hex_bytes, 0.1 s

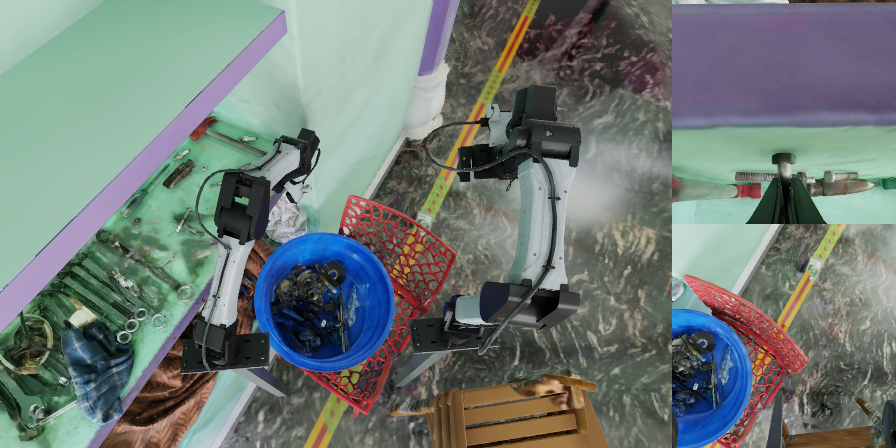R 302 641 490, -4 88 48, 100 2 6, 98. L -221 920 667, -63 72 28, -43 -3 -90, 6. Camera 946, -1 87 49, 100 1 0

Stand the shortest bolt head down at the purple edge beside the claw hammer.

80080080080080080000080080080080080A80B9C5
